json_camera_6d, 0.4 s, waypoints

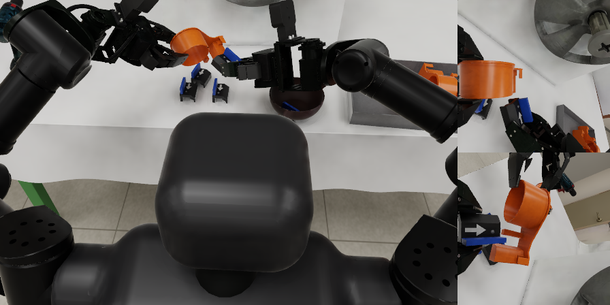R 5 -195 938, -76 -14 64, 64 -35 69, 38. L -115 -233 922, 66 -9 74, 45 84 -30, 47. Camera 685, -2 -68 -74
{"right": {"position": [0.005, -0.195, 0.938], "rotation": [-0.127, -0.927, -0.352, 0.640, -0.348, 0.686], "gripper": 0.038}, "left": {"position": [-0.115, -0.233, 0.922], "rotation": [0.601, -0.528, -0.600, 0.447, 0.844, -0.296], "gripper": 0.047}}

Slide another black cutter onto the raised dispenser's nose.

{"right": {"position": [0.040, -0.201, 0.942], "rotation": [0.037, -0.945, -0.325, 0.682, -0.214, 0.699], "gripper": 0.000}, "left": {"position": [-0.092, -0.225, 0.913], "rotation": [0.597, -0.522, -0.609, 0.437, 0.849, -0.298], "gripper": 0.000}}
